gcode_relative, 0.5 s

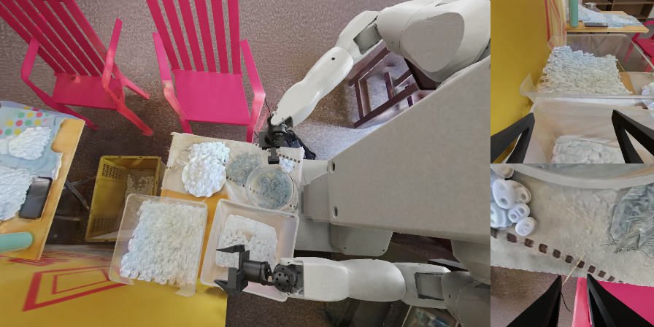R 281 -222 31, 1 0 -100, 99 11 1, 29. L 446 240 180, 93 -1 -36, -1 -100 1, 89. Camera 371 77 875, 1 -24 -97, -100 -5 0

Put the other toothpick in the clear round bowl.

T1 G91 G1 X-5.0 Y3.7 Z-15.7 A0.0 B0.1 C0.0 S29.6
